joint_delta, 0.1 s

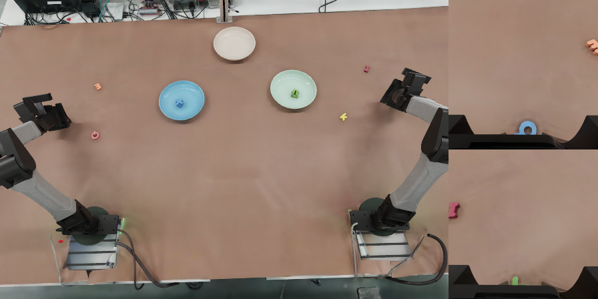R joints -14 121 76 -1 12 12, 485 -677 17, 61 -37 -70, -52 -86 0, 46. L joints 27 114 64 3 13 13, 426 716 14, 69 12 -71, 16 -99 0, 49. Camera -106 6 1023, 36 2 -93, -1 -100 -3

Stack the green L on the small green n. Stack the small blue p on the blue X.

R499499496500495500501 L500500500500500500499
